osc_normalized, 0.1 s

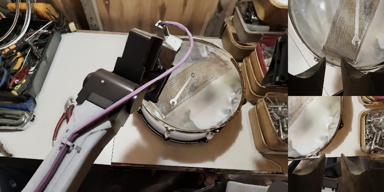R 237 -374 308, 42 -16 -89, -40 -92 -3, 26. L 339 -111 242, 44 -54 -72, -77 -64 1, 26. Camera 105 -12 703, 41 -12 -90, -29 -96 0

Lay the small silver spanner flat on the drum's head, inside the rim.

[0.000, 0.000, 0.000, 0.000, 0.000, 0.000, 0.39, 0.000, 0.020, 0.005, 0.000, 0.006, 0.003, 0.40]
